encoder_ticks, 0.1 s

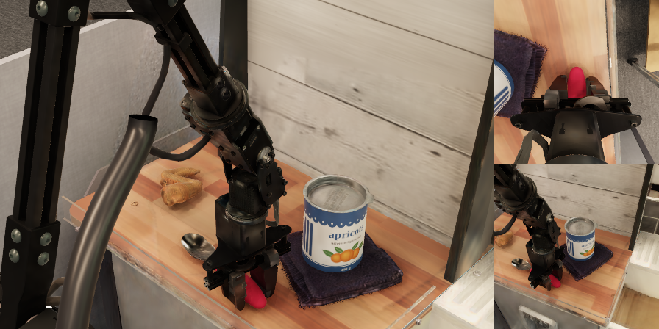R joints 10 17 43 0 29 -74, 247 48 13, 1 0 -100, -100 10 -1, 22. Camera -148 -392 549, 56 62 -55, 75 -67 0
2166,2247,2532,2051,2381,1207,22

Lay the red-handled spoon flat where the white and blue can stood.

2166,2248,2532,2051,2380,1207,36
